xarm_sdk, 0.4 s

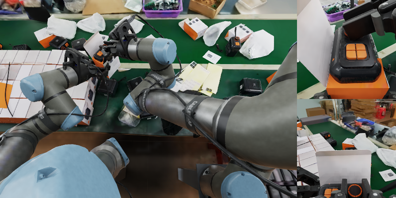R 526 210 274, 46 80 -38, 86 -51 -3, 25. L 486 234 196, 71 -41 -56, -51 -86 -2, 62. Camera 76 8 752, 40 2 -92, 2 -100 -2
right.set_servo_cartesian([525.7, 209.9, 274.2, -175.7, -67.5, 55.3])
right.set_gripper_position(239)
left.set_servo_cartesian([486.4, 234.4, 196.0, -178.4, -55.6, -31.9])
left.set_gripper_position(606)

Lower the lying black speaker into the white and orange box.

right.set_servo_cartesian([525.7, 210.1, 260.3, -175.3, -67.2, 54.9])
right.set_gripper_position(0)
left.set_servo_cartesian([486.5, 234.4, 196.2, -178.5, -55.6, -31.9])
left.set_gripper_position(218)
